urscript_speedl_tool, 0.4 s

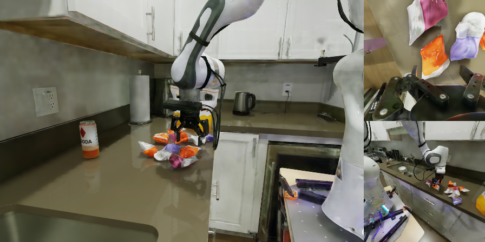R 31 257 736, -1 100 -1, -89 -1 46, 88. Camera 307, 0 22 98, 100 -2 0

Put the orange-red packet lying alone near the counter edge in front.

speedl(in_tool([-0.001, -0.001, 0.050, 0.00, 0.00, 0.00]), a=5)
rq_move(1)
